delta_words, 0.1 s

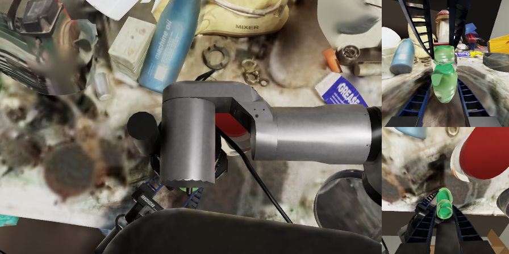R -2 801 111, 1 100 1, 100 -1 -6, 40. L -7 879 106, 66 4 75, 75 -1 -66, 57. Camera 928, 0 97 24, 100 0 0

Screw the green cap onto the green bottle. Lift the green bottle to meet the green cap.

R down 4 cw 10 close 11 L right 0 tipaway 0 close 10
